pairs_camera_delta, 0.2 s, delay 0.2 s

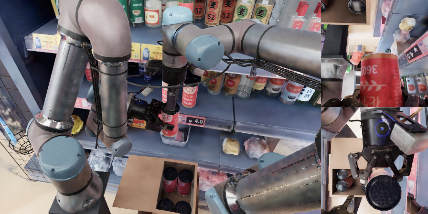R 43 -5 749, 0 74 67, 16 -66 73, 87. L 47 52 810, 93 33 15, 12 -67 73, 66. Camera 373, 0 -74 -67

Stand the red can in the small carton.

R: position x=+0 y=+0 z=+0 grip=-1 | L: position x=+2 y=+0 z=-6 rotation rx=+0.0 ry=+0.4 rz=+0.3 grip=-40
